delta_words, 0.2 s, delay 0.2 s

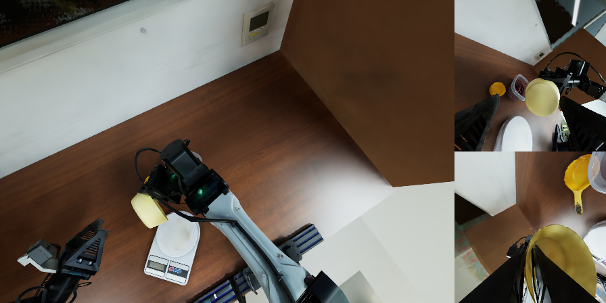R -227 500 46, -89 43 -14, 45 80 -39, 8. L -329 499 -53, 39 11 91, 63 -76 -18, 96. Camera 718, 0 95 30, 100 0 0

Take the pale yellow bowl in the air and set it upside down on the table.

R right 1 up 9 near 3 tipaway 1 cw 1 tipleft 1 close 8 L right 19 up 10 away 14 tipnear 1 cw 8 tipright 10 open 1
